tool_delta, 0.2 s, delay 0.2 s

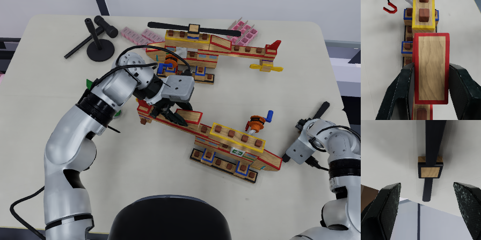R 367 647 260, 34 87 35, -74 2 68, 55. L 15 517 244, 66 70 -28, -36 -4 -93, 31. Camera 700, 0 91 42, 100 0 0

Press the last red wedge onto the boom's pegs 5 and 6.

R500500500500500500501 L500493506501501503469
